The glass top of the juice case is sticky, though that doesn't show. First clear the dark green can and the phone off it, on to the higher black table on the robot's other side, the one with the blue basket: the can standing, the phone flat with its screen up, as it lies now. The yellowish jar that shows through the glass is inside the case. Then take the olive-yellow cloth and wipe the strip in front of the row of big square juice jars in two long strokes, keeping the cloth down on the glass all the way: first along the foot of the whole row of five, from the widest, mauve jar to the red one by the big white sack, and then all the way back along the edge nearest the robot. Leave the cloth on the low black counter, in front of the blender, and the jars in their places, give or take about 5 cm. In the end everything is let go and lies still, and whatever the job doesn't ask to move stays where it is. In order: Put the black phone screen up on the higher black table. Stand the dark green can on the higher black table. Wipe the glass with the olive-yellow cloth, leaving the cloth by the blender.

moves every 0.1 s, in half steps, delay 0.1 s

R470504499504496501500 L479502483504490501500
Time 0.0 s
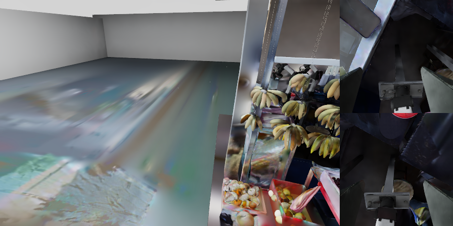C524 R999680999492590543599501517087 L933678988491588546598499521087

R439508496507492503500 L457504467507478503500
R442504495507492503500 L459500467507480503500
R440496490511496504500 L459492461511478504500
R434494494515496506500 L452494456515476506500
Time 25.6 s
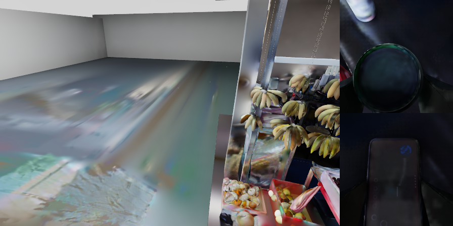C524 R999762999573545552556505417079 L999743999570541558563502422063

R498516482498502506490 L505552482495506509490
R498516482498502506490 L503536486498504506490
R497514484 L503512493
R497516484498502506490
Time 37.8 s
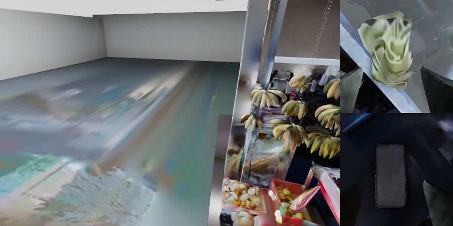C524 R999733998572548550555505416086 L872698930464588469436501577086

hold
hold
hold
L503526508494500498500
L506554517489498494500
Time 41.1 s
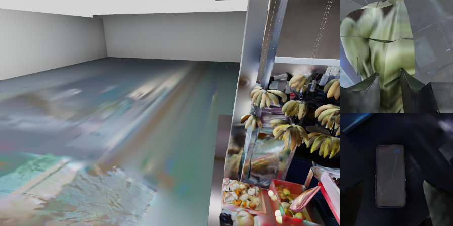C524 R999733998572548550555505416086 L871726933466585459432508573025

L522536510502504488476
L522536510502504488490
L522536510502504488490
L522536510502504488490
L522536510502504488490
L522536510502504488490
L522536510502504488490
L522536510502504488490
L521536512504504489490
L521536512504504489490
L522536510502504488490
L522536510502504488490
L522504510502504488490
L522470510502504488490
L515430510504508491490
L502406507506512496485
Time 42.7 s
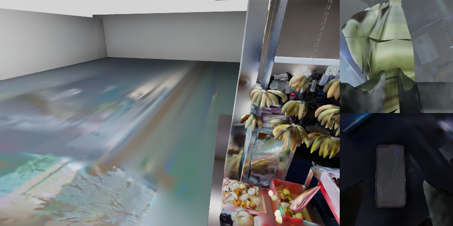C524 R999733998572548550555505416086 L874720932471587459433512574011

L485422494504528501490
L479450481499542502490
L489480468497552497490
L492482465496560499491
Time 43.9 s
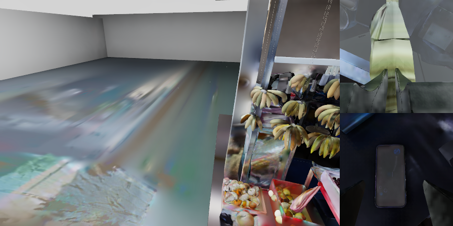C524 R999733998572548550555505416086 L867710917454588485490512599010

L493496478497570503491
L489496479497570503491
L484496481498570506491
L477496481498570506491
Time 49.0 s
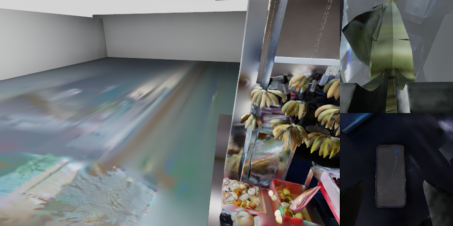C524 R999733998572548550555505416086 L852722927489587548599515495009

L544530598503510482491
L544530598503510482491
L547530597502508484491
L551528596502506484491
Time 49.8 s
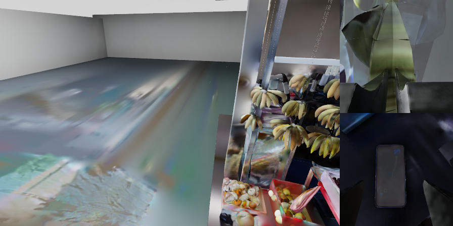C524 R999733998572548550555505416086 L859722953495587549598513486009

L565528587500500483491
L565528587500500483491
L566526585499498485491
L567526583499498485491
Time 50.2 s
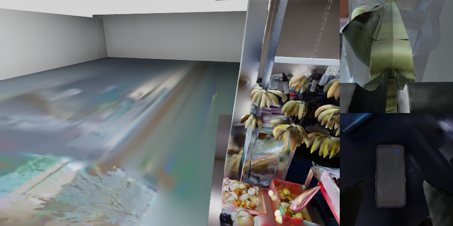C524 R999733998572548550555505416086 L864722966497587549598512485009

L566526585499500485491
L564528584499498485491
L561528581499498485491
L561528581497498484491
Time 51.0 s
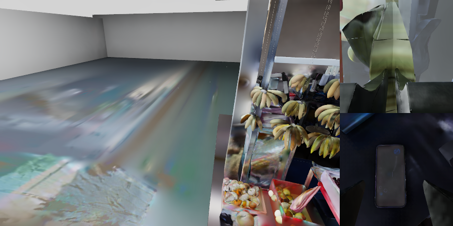C524 R999733998572548550555505416086 L877722995499587550598511484009

L542532587496496488491
L550532583496498488491
L555534581495498490491
L556534573495498490491
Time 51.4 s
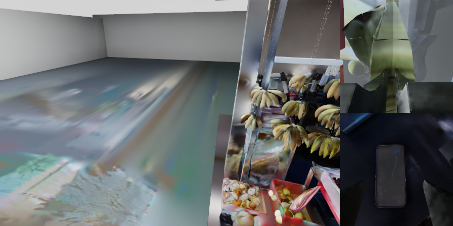C524 R999733998572548550555505416086 L882722999498587550598511485009

L573534545495498490491
L588536516495496490491
L578538497493498489491
L593536482493498485491
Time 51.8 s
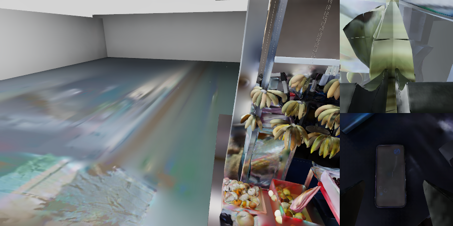C524 R999733998572548550555505416086 L888722999496586551598513486009

L597536475492498486491
L607536455490498486491
L607536442490498486491
L579536451490496486491
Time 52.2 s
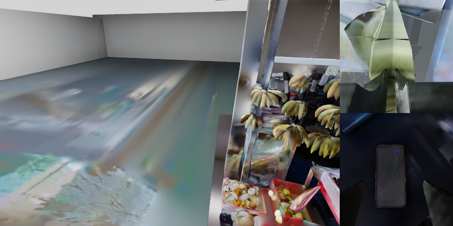C524 R999733998572548550555505416086 L901722999497585552598512486009

L546536436490496488491
L521536422491496490491
L513536409491496490492
L501536402491496490492
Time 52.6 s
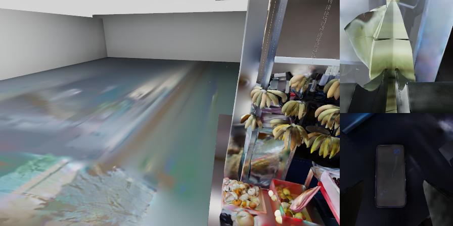C524 R999733998572548550555505416086 L905722999497585552599510489009

L497536401490498492492
L497536401492500493492
L497536401491502495491
L497536401491502495492
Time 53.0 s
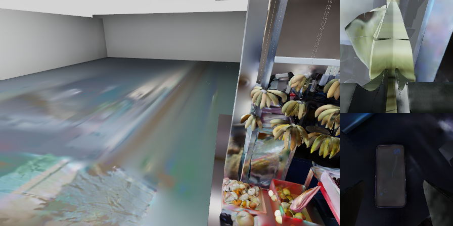C524 R999733998572548550555505416086 L900722989494585553599510495009

L498536403489504494492
L498538403490504492492
L498538403492504493492
L500538404491504495492
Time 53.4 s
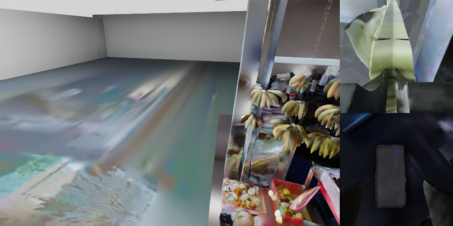C524 R999733998572548550555505416086 L895722975493585552600509497009

L500538404491504495492
L500538404491504495492
L501538406492504493492
L501538406492504493492
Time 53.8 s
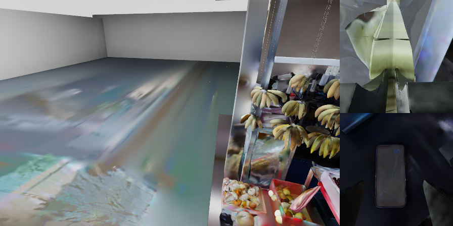C524 R999733998572548550555505416086 L891722961492585552600510500009

L499538406492504493492
L497536407491502495492
L495536406489500494492
L492536407489500494492
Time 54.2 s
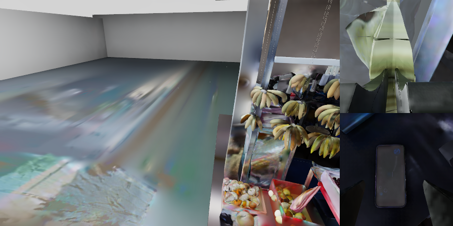C524 R999733998572548550555505416086 L888722947490584552599510504009

L492534409492500493492
L491534407492498493492
L491534407491498495492
L490534408491496495492
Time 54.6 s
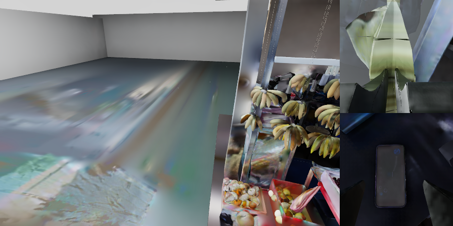C524 R999733998572548550555505416086 L884722933486585552599510510009

L492532409492496493492
L492532409492496493492
L491532411492496493492
L490532413494496493492
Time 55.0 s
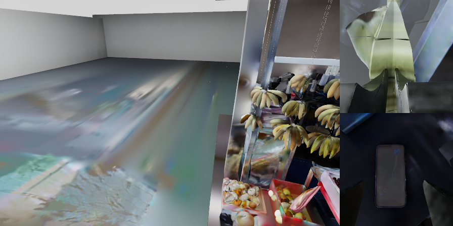C524 R999733998572548550555505416086 L880722919482585550598511517009

L489532410494496493492
L490532413494496493492
L490532413495496492492
L490532413495494492492
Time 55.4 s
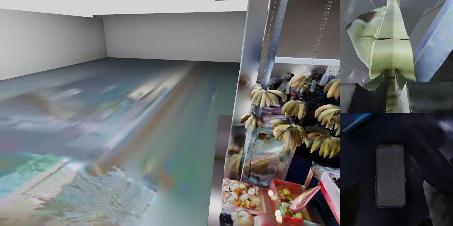C524 R999733998572548550555505416086 L876722905478585549597512523009

L490532413494494493492
L490534413494494493492
L490534413497494492492
L492534420497494492492
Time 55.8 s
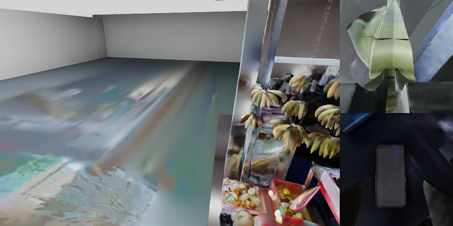C524 R999733998572548550555505416086 L872722893474585546595513529009

L499534442497498492492
L503534454497498490492
L502534460497498490492
L501534458497498490492
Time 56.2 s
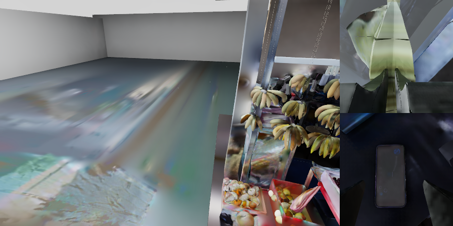C524 R999733998572548550555505416086 L870722884471585545593515532009

L503536463499498491492
L505536470499500491492
L507536475500500489492
L509536478500500489492
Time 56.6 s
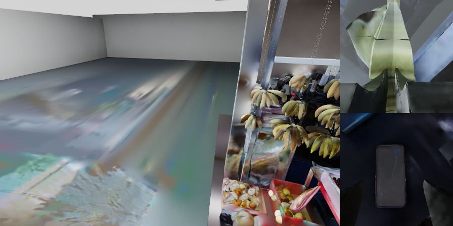C524 R999733998572548550555505416086 L868722878469585543593516535009

L509536478500500489492
L509536478500500489492
L508536479500500489492
L510536485500500489492
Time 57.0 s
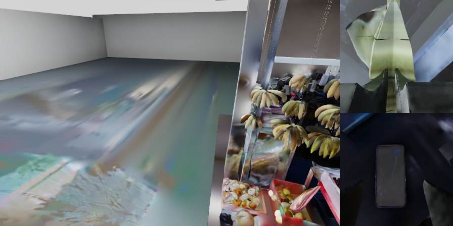C524 R999733998572548550555505416086 L867722875469585542592516536009

L512536492500500489492
L513536494502502490492
L513538494502502490492
L500500500500500500492
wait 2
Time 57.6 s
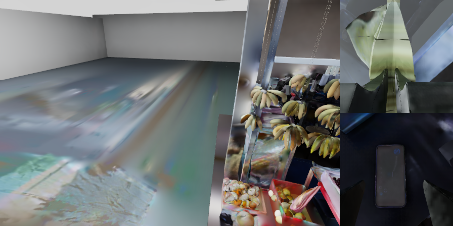C524 R999733998572548550555505416086 L867722874469585542592516536009

hold
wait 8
L501472513499502504492
L503440527496504509492
L505406549494506515492
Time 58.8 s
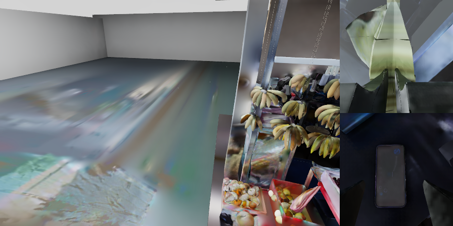C524 R999733998572548550555505416086 L868722875470585543592514536009

L506374564490508522492
L507380582490510522492
L511406590493512519492
L517440590498510512492
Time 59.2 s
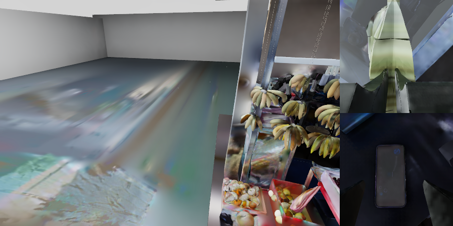C524 R999733998572548550555505416086 L869709883467585540592521532009

L527470593503508503492
L528480596504506501492
L528480594502506501492
L527478593501506503492
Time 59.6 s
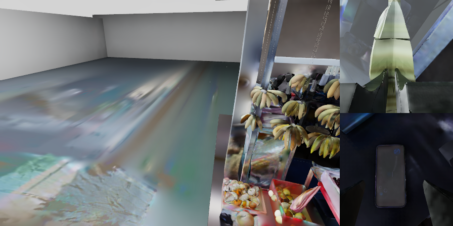C524 R999733998572548550555505416086 L874706897470585543594519528009

L529480592501506503492
L528484590501506503492
L531484589501504503492
L531484589502504501492
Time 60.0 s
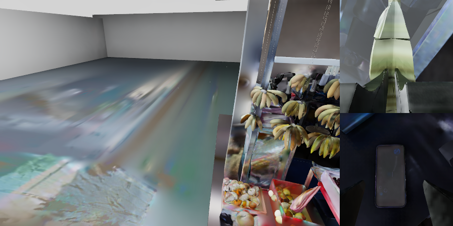C524 R999733998572548550555505416086 L878705913474586544596517523009

L531486589
L531486589502504501492
L535488588503504499492
L534488586
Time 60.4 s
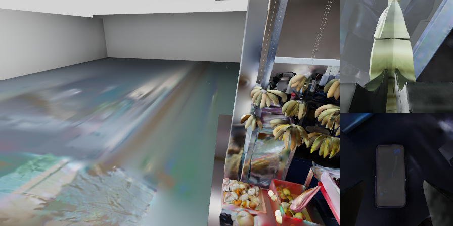C524 R999733998572548550555505416086 L882705926477586545597515520009

L534488586502502501492
L536488586503502499492
L535490584503502499492
L535490582503500499492
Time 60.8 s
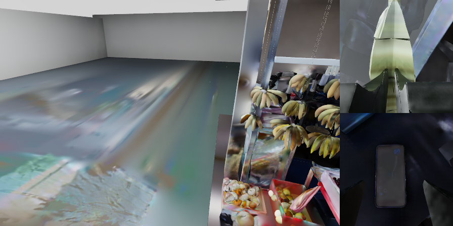C524 R999733998572548550555505416086 L887704942481587546598513515009

L540492581503500497492
L541490578503500499492
L544492576503500499492
L546492575503500499492
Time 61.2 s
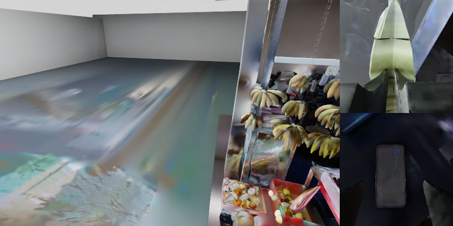C524 R999733998572548550555505416086 L891704953484587547599511512009

L547492573503500499492
L550492572503500499492
L552492571503500499492
L551492569503500499492
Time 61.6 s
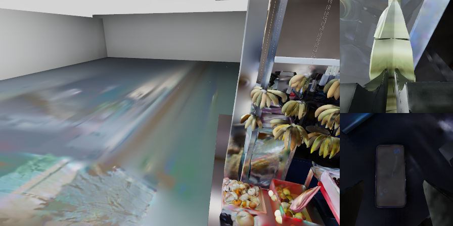C524 R999733998572548550555505416086 L898704967488588547599509508009

L554492567503500499492
L554492566503500499492
L554494566503500499492
L555496564504500500492
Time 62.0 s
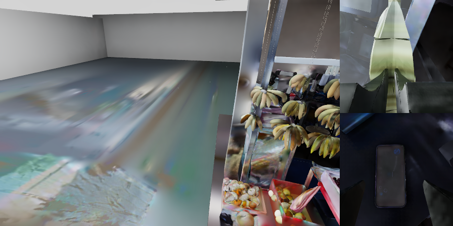C524 R999733998572548550555505416086 L907704978492588547600507505009

L555496564503500499492
L556500562501500496492
L558500562501500496492
L557494564
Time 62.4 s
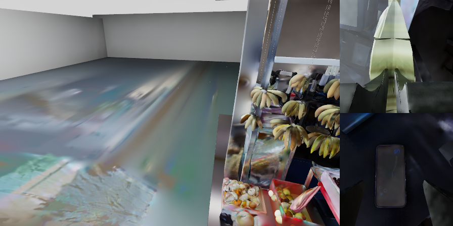C524 R999733998572548550555505416086 L917705988495589546600505502009

L558490562506500502492
L560486561506500502492
L562486562508500501492
L563486560508500501492
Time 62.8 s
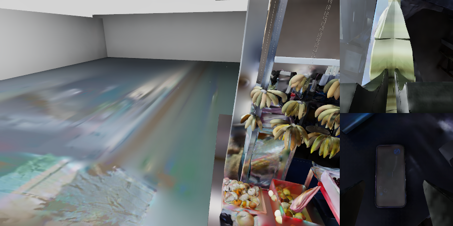C524 R999733998572548550555505416086 L927707997498589545600503499009

L563486558508500501492
L565486559506500500492
L565484559508500501492
L567488560508502501492
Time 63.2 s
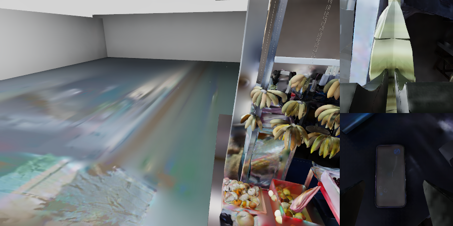C524 R999733998572548550555505416086 L939708999500589545600502496009

L567490560508502501492
L565494559508502501492
L563502558509500499492
L563506560509500499492
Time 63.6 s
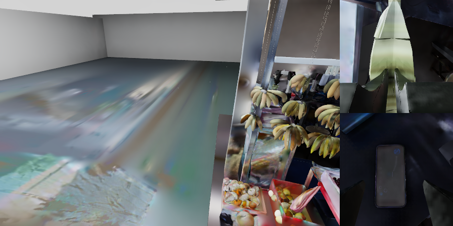C524 R999733998572548550555505416086 L952711999503589545600500492009

L562510558506502500492
L559518559506502500492
L557524558508502501492
L554528555508502501492
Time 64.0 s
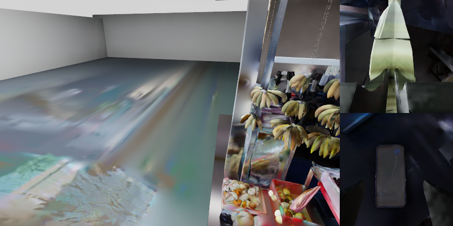C524 R999733998572548550555505416086 L960716999505590544600499491009

L550534553508504501492
L547540552508504501492
L542544548506504500492
L538552542
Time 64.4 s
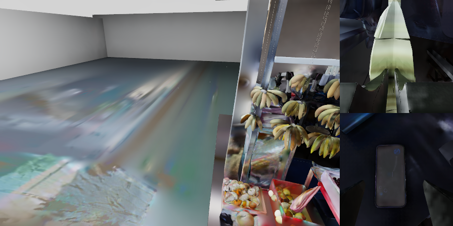C524 R999733998572548550555505416086 L968724999506589546599499489009

L533562538
L530564535504504501492
L528574528
L527580525
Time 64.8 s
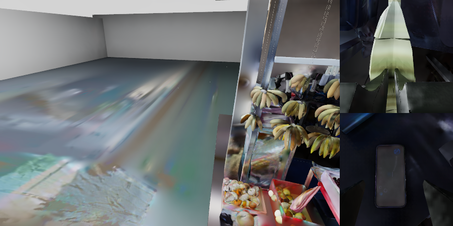C524 R999733998572548550555505416086 L972734999507587548599499488009

L526582523497504503492
L526582523499506504492
L525580524499506502492
L525576524501506503492
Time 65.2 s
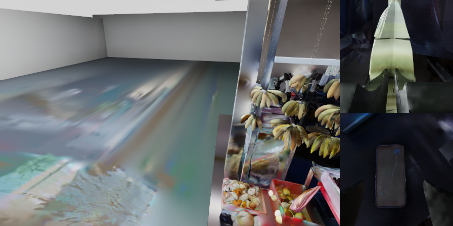C524 R999733998572548550555505416086 L976750999508588547599498486009

L526576523499506502492
L528574528501506503492
L530568533503506503492
L533562542506506502492
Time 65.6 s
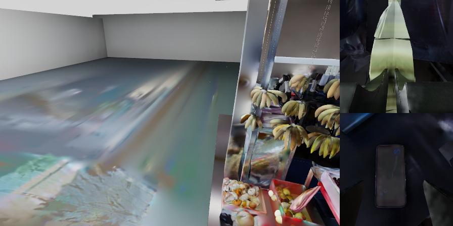C524 R999733998572548550555505416086 L978765999508590544599499484009

L534558547508506501492
L531556548508506501492
L531560544506506500492
L532562544506506500492
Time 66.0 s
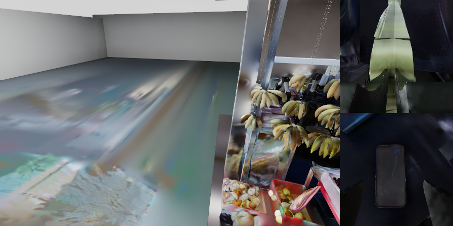C524 R999733998572548550555505416086 L981778999509589544599499483009

L533562542508506501492
L536562541508506501492
L536564541506504500492
L534562541506504500492
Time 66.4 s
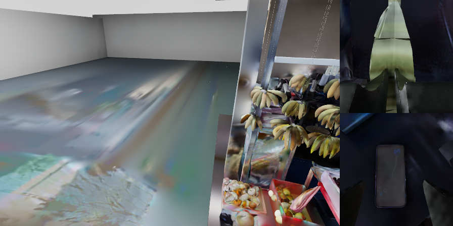C524 R999733998572548550555505416086 L984790999510589544598499482009

L533564538506504500492
L531560535508504501492
L532550534508502501492
L528542528506502502492
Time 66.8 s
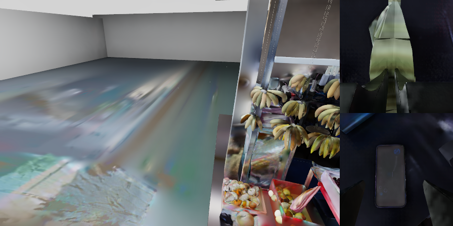C524 R999733998572548550555505416086 L988804999510589544598498481009

L524530526506502502492
L521520523506502502492
L520518516
L517516513
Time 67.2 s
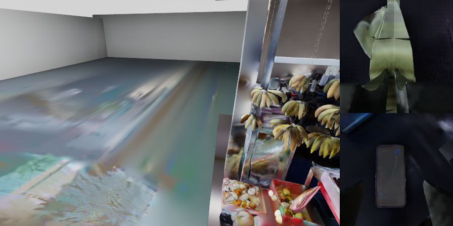C524 R999733998572548550555505416086 L989809999510588546598499481009

L516518508
L515518506
L517516506
L517514506
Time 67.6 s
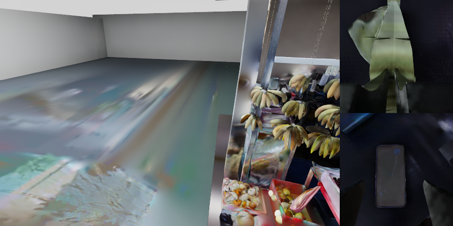C524 R999733998572548550555505416086 L990812999510589545598499481009

L516508508
L515504506
L514504503
L513502501
